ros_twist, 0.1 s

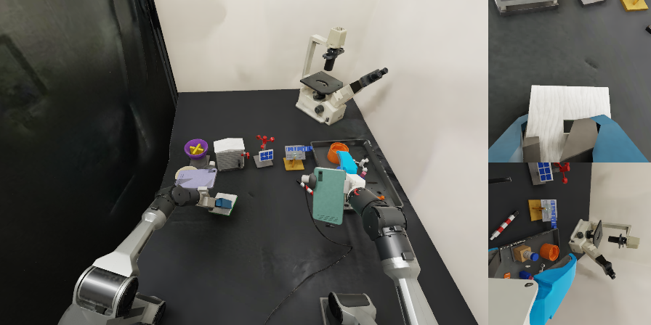R 369 -306 263, 84 -5 -54, 54 -5 84, 113. L 369 82 89, 49 -43 -76, -30 -90 31, 85. Camera -112 -6 858, 66 1 -75, 1 -100 -1

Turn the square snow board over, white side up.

right_twist: {linear: {x: -0.035, y: -0.016, z: 0.019}, angular: {x: 0.00, y: 0.18, z: 0.12}}
right_gripper: {position: 0.114}
left_twist: {linear: {x: -0.041, y: 0.005, z: -0.077}, angular: {x: 0.45, y: -0.19, z: -0.43}}
left_gripper: {position: 0.074}
